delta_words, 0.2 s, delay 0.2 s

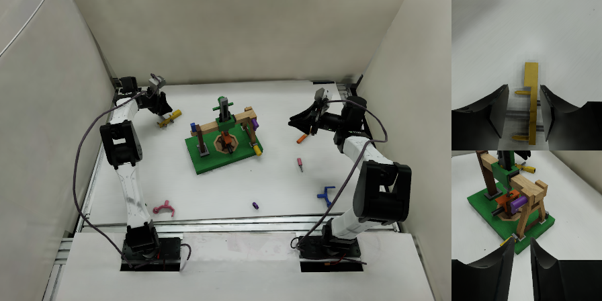R 212 728 571, -92 7 38, 38 0 92, 18. L -290 890 792, 65 51 56, 70 -11 -71, 38. Camera 964, -2 85 53, 100 3 0

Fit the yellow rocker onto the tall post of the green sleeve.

R tipaway 0 L right 18 down 13 away 3 tipaway 1 cw 2 tipright 1 open 1
